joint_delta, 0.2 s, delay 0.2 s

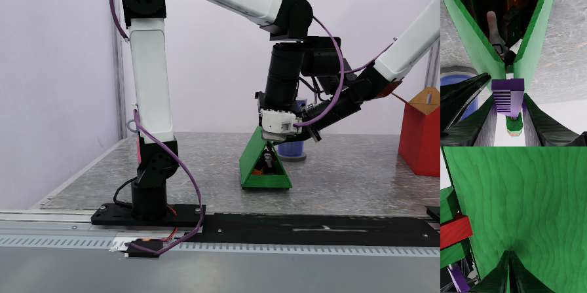R joints 43 95 43 15 -27 72, 213 49 105, 19 83 -53, -13 -51 -85, 0. L joints -73 87 68 -71 -18 108, 161 76 139, 29 10 -95, 0 99 10, 17. Camera -551 157 300, 96 4 -26, 4 -100 0

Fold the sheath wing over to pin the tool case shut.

R500500503504500499500 L506511514492496500483
